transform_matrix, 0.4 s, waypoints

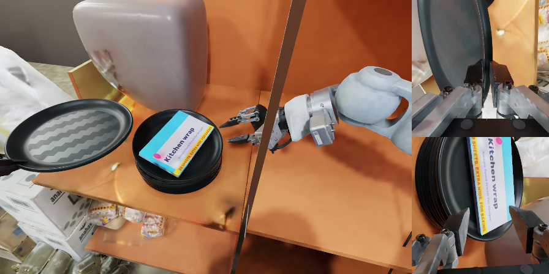R 498 -140 168, 58 62 -53, 37 39 85, 45. L 509 296 211, 57 -57 -59, -42 42 -80, 7. Camera 115 66 519, 71 -27 -64, -36 -93 0
right matrix: -0.728 0.367 0.579 0.498 0.686 0.386 0.617 -0.140 0.002 0.846 -0.533 0.168; gripper: 0.045
left matrix: -0.707 -0.417 0.572 0.509 -0.708 0.423 -0.566 0.296 -0.006 -0.805 -0.594 0.211; gripper: 0.007

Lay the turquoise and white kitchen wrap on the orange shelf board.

right matrix: -0.726 0.288 0.625 0.523 0.683 0.409 0.605 -0.100 -0.081 0.866 -0.493 0.131; gripper: 0.042
left gripper: 0.000
